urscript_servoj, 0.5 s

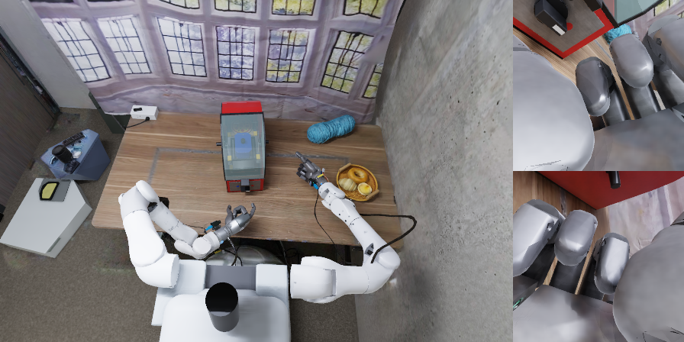R joints -38 -67 -42 -97 99 -3 -5, 635 -230 174, 50 85 17, -47 10 88, 83, tips -57 -118 237, -55 -218 237, -15 -137 142, 7 -135 145, 23 -142 130. L joints -23 33 157 -117 140 40 -63, 410 23 99, 99 9 -14, 11 -99 11, 92, tips -49 114 231, -50 221 232, -12 139 145, 10 140 147, 28 145 133. Camera -161 -49 1350, 52 0 -86, 4 -100 2
servoj([-0.6584, -1.1653, -0.7281, -1.6995, 1.7269, -0.0572, -0.0846]) # right
rq_move(32) # right
set_thumb([-0.057, -0.118, 0.237]) # right
set_index([-0.055, -0.218, 0.237]) # right
set_middle([-0.015, -0.137, 0.142]) # right
set_ring([0.007, -0.135, 0.145]) # right
set_little([0.023, -0.142, 0.130]) # right
servoj([-0.4022, 0.5750, 2.7348, -2.0451, 2.4371, 0.7038, -1.0955]) # left
rq_move(9) # left
set_thumb([-0.049, 0.114, 0.231]) # left
set_index([-0.050, 0.221, 0.232]) # left
set_middle([-0.012, 0.139, 0.145]) # left
set_ring([0.010, 0.140, 0.147]) # left
set_little([0.028, 0.145, 0.133]) # left

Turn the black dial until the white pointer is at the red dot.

halt
